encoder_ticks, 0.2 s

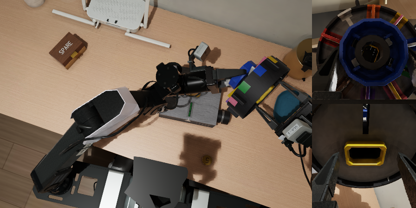R joints -5 74 -48 -16 58 -53, 316 -213 287, 58 80 -16, 69 -38 62, 74. L joints -47 130 -81 -73 -30 -90, 359 -141 269, 23 -92 32, -12 30 95, 79. Camera 99 21 929, 22 5 -98, 21 -98 0
1996,2890,1502,1869,2711,1440,74,1512,3529,1121,1221,1709,1026,79

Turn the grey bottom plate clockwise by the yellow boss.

2019,2902,1509,1846,2693,1449,74,1512,3529,1121,1221,1709,1026,38
